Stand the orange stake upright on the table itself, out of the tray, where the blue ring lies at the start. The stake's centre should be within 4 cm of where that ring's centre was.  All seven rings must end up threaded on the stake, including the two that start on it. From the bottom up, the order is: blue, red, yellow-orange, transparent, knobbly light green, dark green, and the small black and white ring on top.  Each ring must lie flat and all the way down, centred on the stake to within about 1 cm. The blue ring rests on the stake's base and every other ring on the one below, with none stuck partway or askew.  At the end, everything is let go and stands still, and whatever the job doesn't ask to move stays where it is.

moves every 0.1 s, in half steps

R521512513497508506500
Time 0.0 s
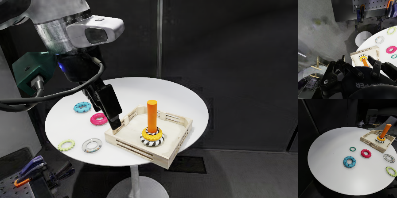C528 R477557331519598509441504581088e359457285

R539522527492514512500
R561534542489522518500
R579540558488526522500
R581542561486526524500
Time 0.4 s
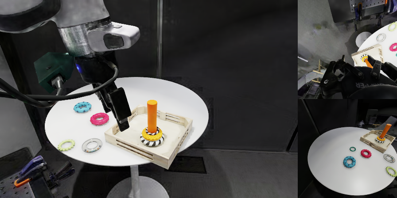C528 R483561335514599505448503585088e370453291

R586546562486528526500
R586546562488530528500
R580540557489528527500
R581540558489528527500
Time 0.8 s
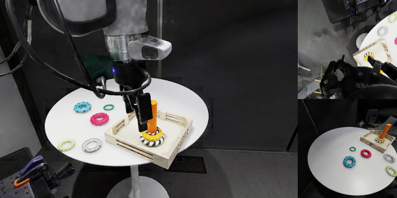C528 R493567342504600499459503591088e389451304

R580540559489530529500
R576536558491528528500
R577538562491528528500
R577542565492530529500
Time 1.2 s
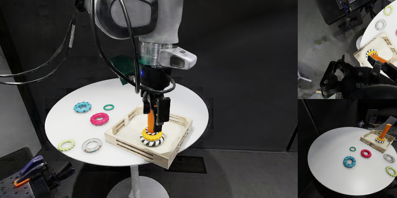C528 R503573349491600495471502596088e406455316

R569538562492528527500
R567542569493530528500
R564546572495530530500
R556538566496528525500
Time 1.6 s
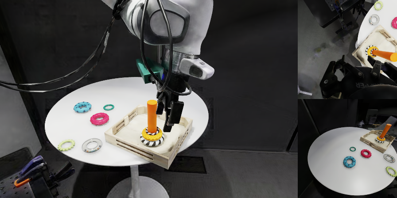C528 R510579357478597495484502599088e421463326

R554542570498528527500
R550546574499530528500
R543538567500528527500
R540542572500530527500
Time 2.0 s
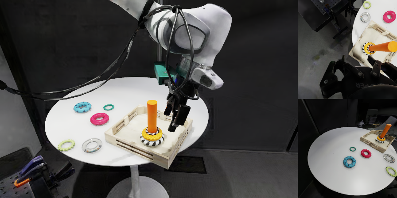C528 R515586366467594498496501600088e433474333

R536546576502530528500
R530538570502528526500
R526540572502526526500
R520536569503526524500
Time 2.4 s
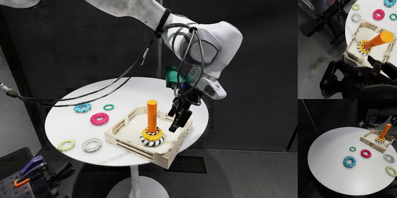C528 R518593375456590503509501600088e442486337

R515530566505524523500
R513524558505522520500
R513514543504516516500
R511508536504514513500
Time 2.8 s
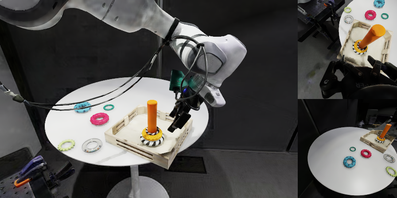C528 R518598382450586508517501599088e448495339

R507504531502512511500
R505502531502512511500
R503502530502512511500
R502502528504510510500
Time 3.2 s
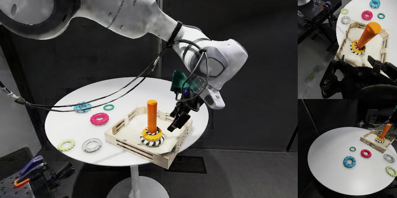C528 R519600385448585510521501598088e450499339

R502502526504510510500
R502502526504510510500
R501498521503510509500
R502494517501508507500
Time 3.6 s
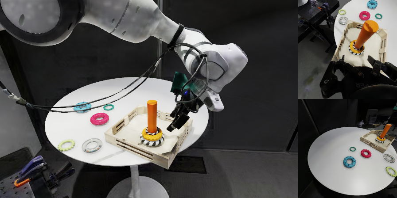C528 R519602388446583512523500597088e451501339

R502492511501506507500
R501488510503506506500
R501488510503506506500
R501490510503506506500
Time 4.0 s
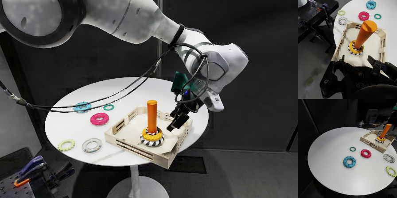C528 R519601388446583513524500597088e451502339

R501492507501504504500
R501496504
hold
hold
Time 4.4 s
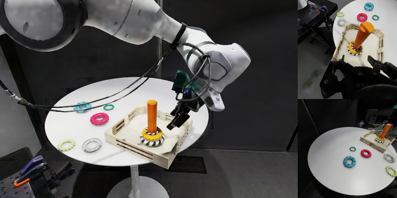C528 R519600389445582515526500597088e452503339

hold
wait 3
R493518507
R485538514
R477564522
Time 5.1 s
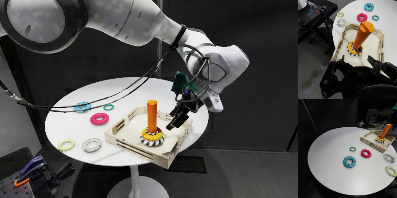C528 R518602390444581515525500597088e452504339

R471584527
R471586527
R472578523
R477564519
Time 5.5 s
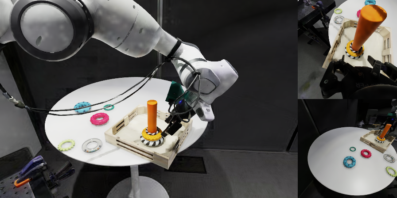C528 R514614394443581514525501597088e452508341

R483550514
R487536509
R488530505
R490526504
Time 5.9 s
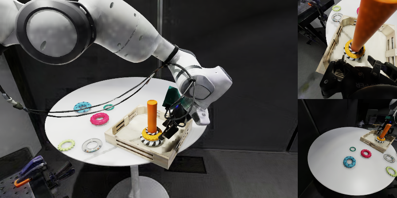C528 R512619396443581515526501597088e452510343

R489524502
R489524502
R489522502
R487522501
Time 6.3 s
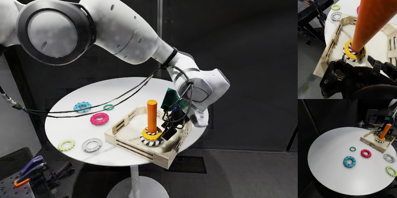C528 R510621396443581515526501597088e452510343

R487520501
R489516500
R493512498
R496510498
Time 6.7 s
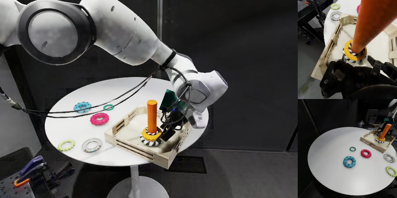C528 R509623396443581515526501596088e452510343

R496508498
R496508498
R496508498
R494504497
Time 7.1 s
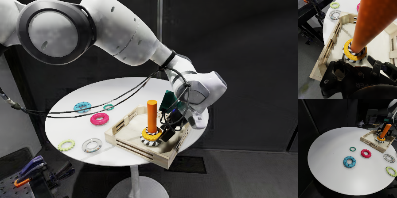C528 R509624397444581515527501596088e452510344

R496500496
R496494496
R497490494
R500490494
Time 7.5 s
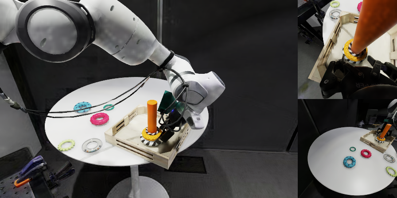C528 R509624397444582515526500597088e451509344

R500494494
hold
hold
R500504500
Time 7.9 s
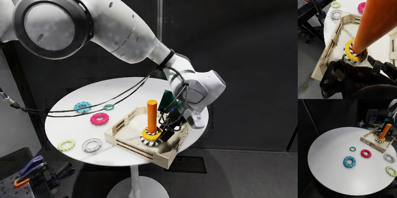C528 R509623396445582514526500597088e451508344

R501504501
R503502503
R503502503
R504502502
R504502502
R497502503
R491502505
R486502505
R480500505
R479498503
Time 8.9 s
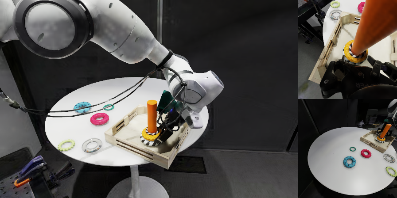C528 R507624397445582514525500597088e451508345

R480496502
R483492499
R486492499
R490490498500500500494
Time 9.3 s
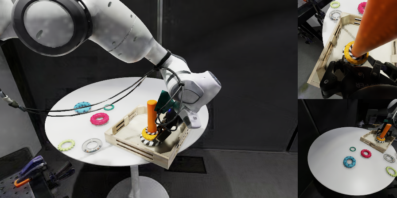C528 R506624397445582514525500597087e450507345

R490492498501500501494
R493492498501500501460
R490494498501500501460
R493494498500500500460
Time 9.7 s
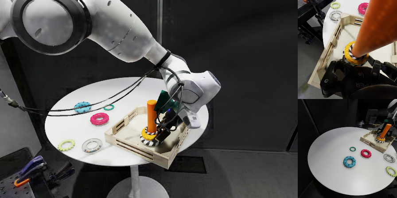C528 R505624397444582514525500597085e450506345

R497492500
R490468493
R485444487
R484408485
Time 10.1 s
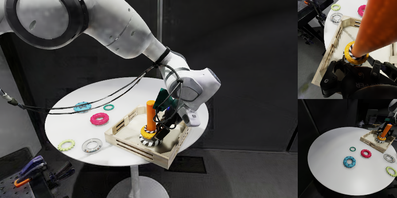C528 R505620397445582515526500597085e448502344

R485378487
R490358490
R495350491
R499362493
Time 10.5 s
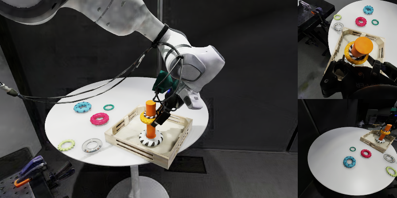C528 R505600398445582517525496597085e444491341

R503378494493502504490
R506402495491502503490
R510418493490500504490
R507428496489500502490
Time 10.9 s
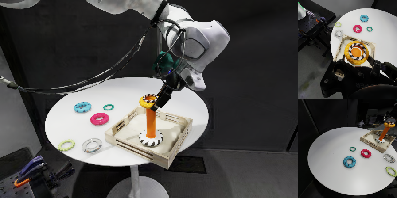C528 R504584399445582518525495597085e440485339

R504432499489500502490
R487450521489504502490
R469468540490506501490
R462484547490508501490
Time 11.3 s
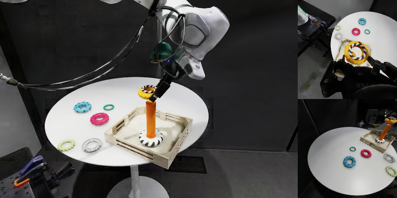C528 R502576402445582518526497597085e438482339

R450498560491508503490
R447508566493512501490
R445512573494514500490
R460510554494512500490
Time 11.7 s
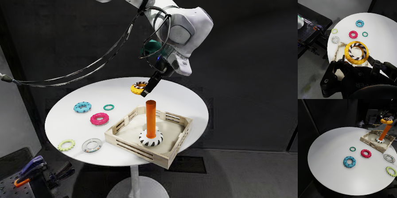C528 R494577412445582517528498596085e435481342

R459510552496512501490
R457512556496512501490
R452518566496514501490
R463514551496512501490
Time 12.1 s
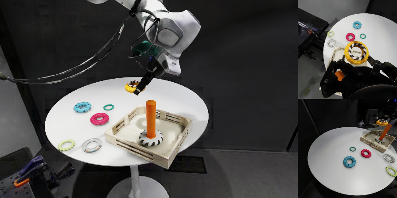C528 R487580420446582519531499595085e432480344

R460518557496512501490
R460522559497512500490
R454526568497514500490
R464520553497510500490
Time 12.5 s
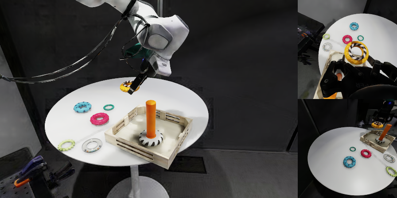C528 R480583428446582521534499594085e430479347

R463524554496510501490
R461528558496512501490
R458536566497514503490
R468530554496512501490
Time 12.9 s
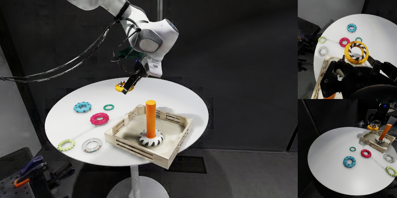C528 R473587436447582522537499593085e428480349

R467536558496510501490
R467542564497512500490
R462550574499512501490
R472542558497510503490
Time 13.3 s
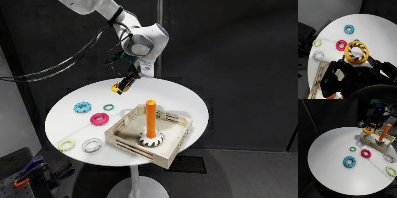C528 R467591443448582524540499592085e426481352

R470546561497510503490
R469546567497512503490
R463550575497514503490
R474540563497512503490
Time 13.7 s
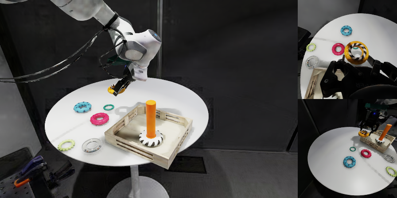C528 R460597451449582525543499590085e425483356

R469544567497510503490
R469544572499512501490
R465548582499512501490
R475540570499510501490
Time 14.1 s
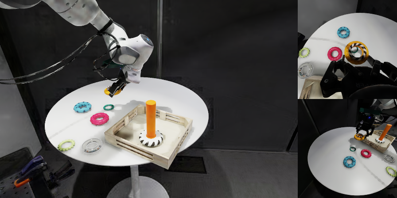C528 R454602458450583526546499589085e423486360

R472542573498510504490
R472546578498512504490
R469550587500514503490
R478542573500512503490
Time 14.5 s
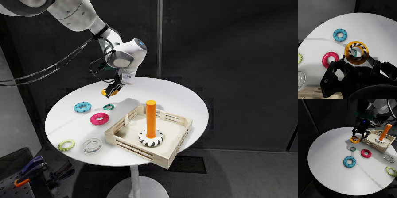C528 R448608465451583528549499587085e422490364

R473544577500510503490
R469546581498512504490
R464550591498512504490
R473542577500510503490
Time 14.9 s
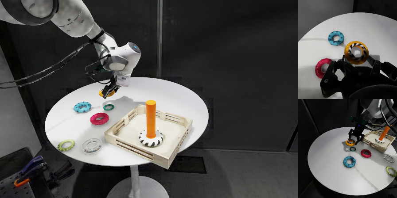C528 R441613473452583529551500586085e420495368

R472548578500510503490
R469550581500512503490
R466556587501514504490
R470568580501512504490
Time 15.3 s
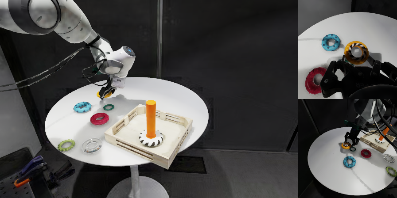C528 R435619481453583530553499585085e418501372

R478578570501510504490
R492566554500510506490
R504552543500508506490
R510538534501508504490
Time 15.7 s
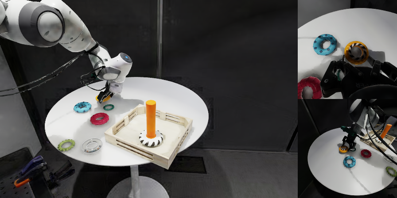C528 R432627485453583530555500584085e417508375

R510524531501508504490
R507516529501506504490
R506512527501506504490
R505510526501506504490
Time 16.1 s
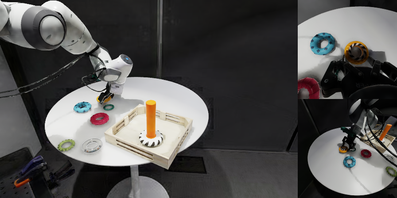C528 R433629485454583531555499584085e418510376

R503510524501506504490
R505510523501506504490
R505510523501506504514
R505510523501506504500
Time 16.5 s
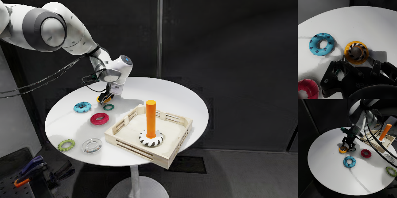C528 R432630486453583531556500583087e418511376

R506504519
R507498516
R511486506
R514478498
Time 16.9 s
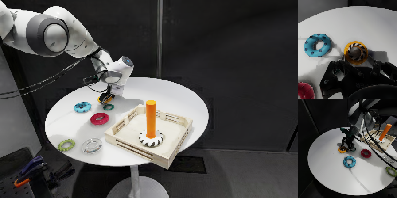C528 R434631489453582533558500582088e418514377

R512468489
R506458486
R498452486
R489448485
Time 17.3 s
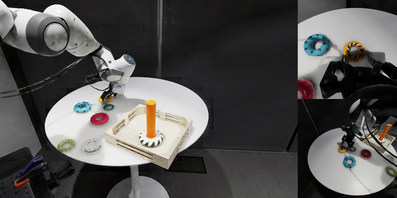C528 R436627490454582535559498581088e419513376

R486456483496496501500
R485468478496496501500
R487480474494494500500
R487488471494494500500
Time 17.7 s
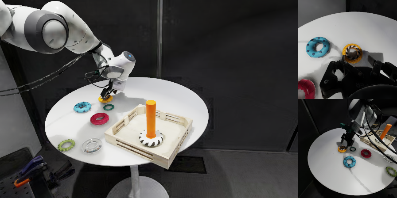C528 R436624491454581536559498581088e419511376

R487490471493494501500
R487490471494496500500
R490490471494496500500
R492494474494496500500
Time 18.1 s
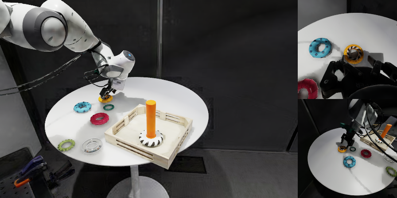C528 R435622490453581534558499581088e419510375

R497498479
R501504486
R503506492
R503506497
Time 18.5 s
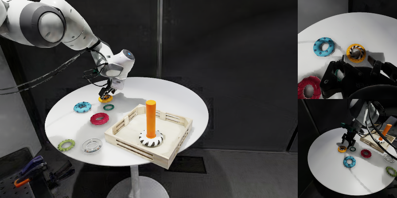C528 R434622487452582532557501582088e419508375

R501504501
R501502504
R501502507
R501502507
R501502507
R501502507
R501502507
R501502507
R500502506
R501502504
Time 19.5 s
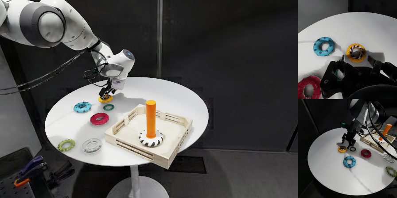C528 R435622487452582532557501582088e419508375

R500504503
R500504503
R500504503
R500504503
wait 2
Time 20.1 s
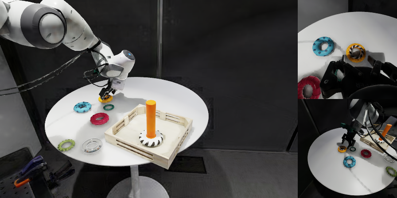C528 R435623488452582532557501582088e419508375

hold
hold
hold
R482500516
R468500533
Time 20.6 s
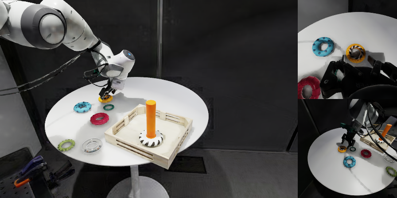C528 R434622488452582532557501582088e418509375

R468502533
R472506526
R487506515
R501506507
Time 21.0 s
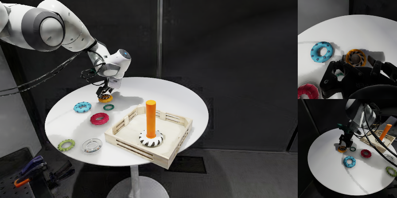C528 R429623492452582531556501583088e416511377

R507502504
R508502503
R507500502
R506500500
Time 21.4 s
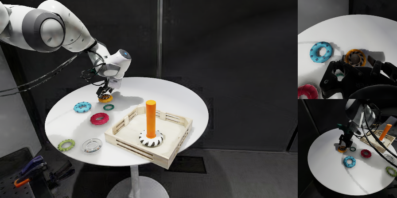C528 R429623492452582532556501583088e416511377

R506500500500504500460
R506500500501502499460
R506500500501502499460
R503500500501502499460
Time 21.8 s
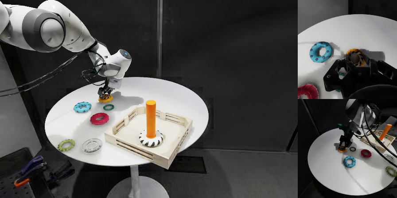C528 R430623492452582532557501582062e416511377

R500502500501500499460
R499502499500500500460
R492484488500500500460
R487466477500500500460
